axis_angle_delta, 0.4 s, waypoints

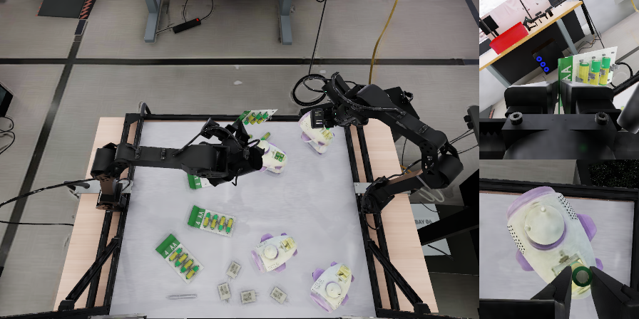R 244 -302 199, 35 1 -94, 8 -100 2, 13. L 162 17 326, 96 -20 -21, -28 -84 -47, 1. Camera -287 16 1031, 42 0 -91, 1 -100 1

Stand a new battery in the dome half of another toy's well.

right position: 0.0 -0.2 -0.7; rotation: 0.72 -0.01 -0.69 0.7; gripper: 0.0
left rotation: 0.03 0.00 1.00 0.1; gripper: 0.0
